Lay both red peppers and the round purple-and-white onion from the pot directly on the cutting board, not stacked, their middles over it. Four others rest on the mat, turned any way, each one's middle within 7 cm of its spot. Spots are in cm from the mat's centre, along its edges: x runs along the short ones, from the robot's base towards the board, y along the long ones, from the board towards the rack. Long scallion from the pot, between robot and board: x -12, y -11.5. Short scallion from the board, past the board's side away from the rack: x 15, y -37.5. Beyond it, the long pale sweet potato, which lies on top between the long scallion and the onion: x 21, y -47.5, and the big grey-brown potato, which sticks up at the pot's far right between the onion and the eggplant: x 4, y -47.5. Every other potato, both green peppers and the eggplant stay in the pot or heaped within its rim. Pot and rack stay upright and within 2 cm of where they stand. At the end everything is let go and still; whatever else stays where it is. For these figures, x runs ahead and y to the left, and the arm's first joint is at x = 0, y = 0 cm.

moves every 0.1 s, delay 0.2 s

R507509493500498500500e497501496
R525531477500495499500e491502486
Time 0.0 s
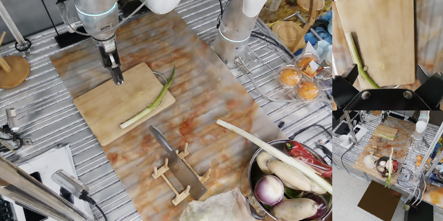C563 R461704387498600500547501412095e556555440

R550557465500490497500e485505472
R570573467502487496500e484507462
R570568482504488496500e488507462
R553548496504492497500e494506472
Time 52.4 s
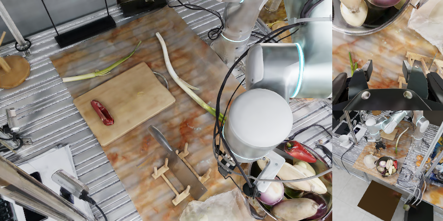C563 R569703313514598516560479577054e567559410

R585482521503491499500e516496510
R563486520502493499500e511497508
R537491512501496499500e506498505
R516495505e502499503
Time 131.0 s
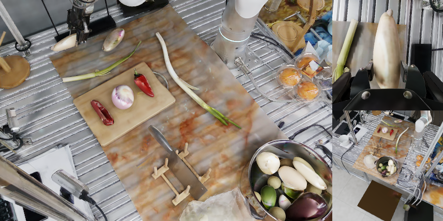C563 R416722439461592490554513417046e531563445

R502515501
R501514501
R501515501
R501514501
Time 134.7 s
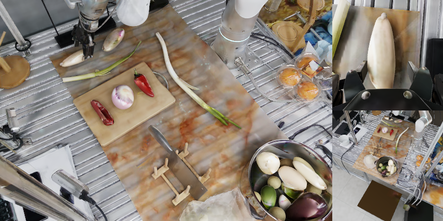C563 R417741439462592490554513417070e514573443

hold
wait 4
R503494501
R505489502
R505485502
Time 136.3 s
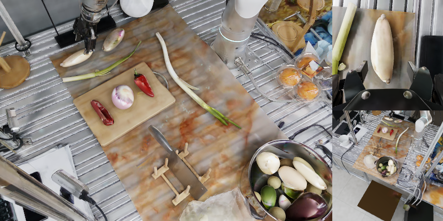C563 R421732440462592489555513417070e524567444

R501495501
hold
hold
hold
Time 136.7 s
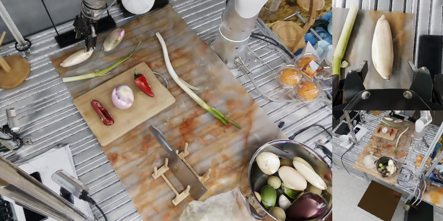C563 R422729441462592490554513417070e527565445

hold
R500500499e500500500
R500499496500500498500e503499500
R500496493500499495500e506497500
R498490490500499494500e510495499
R494482487500499494500e513493498
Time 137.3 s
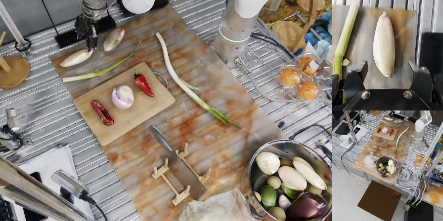C563 R424731440467594490555510417070e528564445

R496479487501498493500e515493498
R497474488502498492500e516492499
R499469490503498492500e517492499
R500465492503499493500e518492500
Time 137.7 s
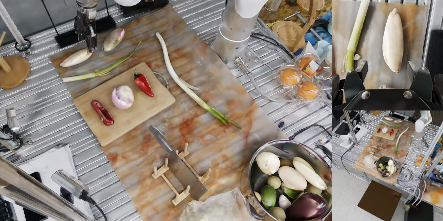C563 R427726436480598491558504418070e533562444

R503464495503499493500e517493500
R505464498504499493500e516494500
R504465500504500494500e514495500
R503468499503500496500e512496501
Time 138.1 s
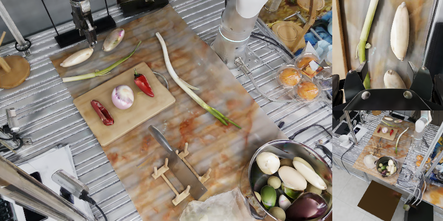C563 R432714436494600496559500419070e539559444

R502475500502500497500e509497501
R501484499e505498500
R498492499e502499500
R499497499
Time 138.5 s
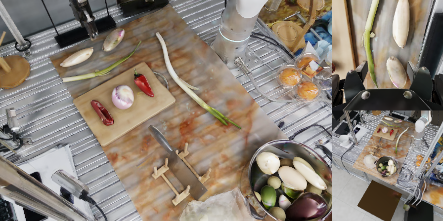C563 R434705436500600500559500419070e543558445

hold
hold
hold
hold
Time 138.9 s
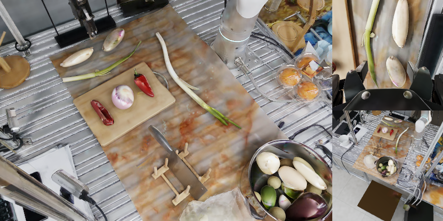C563 R434705436500600500559500419070e544558445

hold
hold
hold
hold
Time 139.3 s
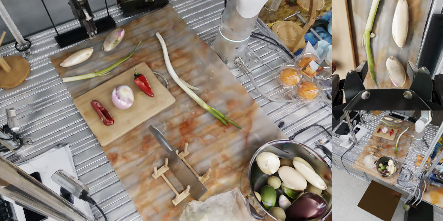C563 R434705436500600500559500419070e544558445

hold
hold
hold
hold
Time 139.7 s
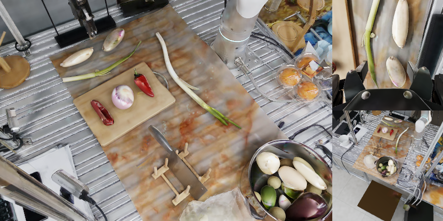C563 R434705436500600500559500419070e544558445

hold
hold
hold
hold
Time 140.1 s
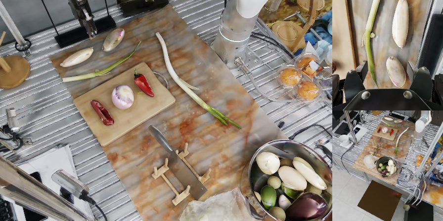C563 R434705436500600500559500419070e544558445

done
